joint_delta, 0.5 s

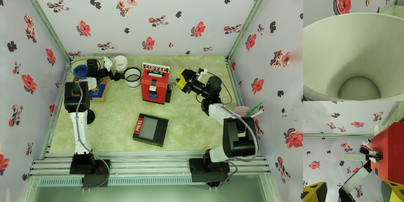R joints 3 84 40 45 -49 89, 388 -152 265, 60 80 1, 2 0 -100, 60. L joints 2 139 93 21 52 22, 598 190 87, 58 -77 -27, -80 -60 -2, 93. Camera -158 -15 985, 49 0 -87, -1 -100 -1

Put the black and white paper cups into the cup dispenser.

R500500500500500500501 L501500494498503500501
